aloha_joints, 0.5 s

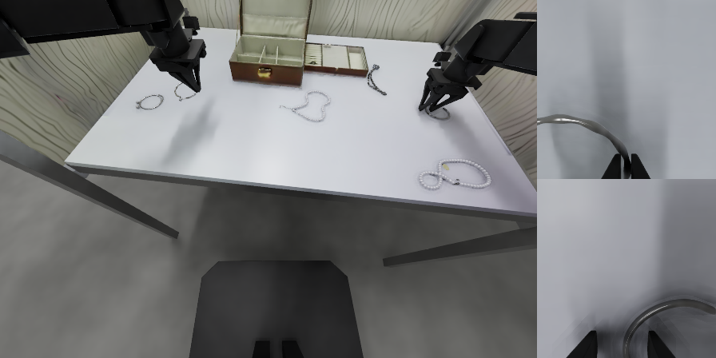R joints -86 47 105 -55 -102 -14 74, 661 -441 12, 0 0 -100, -12 -99 0, 27. L joints 95 -37 -102 86 106 36 -69, 645 204 88, 11 -9 -99, -18 -98 6, 5. Torso joints 160. Base. Camera 218 25 361, 50 0 -86, 0 -100 0
[1.652, -0.652, -1.780, 1.496, 1.842, 0.623, -1.211, 0.05, -1.507, 0.818, 1.837, -0.955, -1.788, -0.237, 1.285, 0.27, 0.160, 0.000, 0.000, 0.000]

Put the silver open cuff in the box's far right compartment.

[1.660, -0.535, -1.702, 1.369, 1.858, 0.601, -1.138, 0.00, -1.533, 0.812, 1.898, -0.953, -1.833, -0.228, 1.260, 0.28, 0.160, 0.000, 0.000, -0.001]
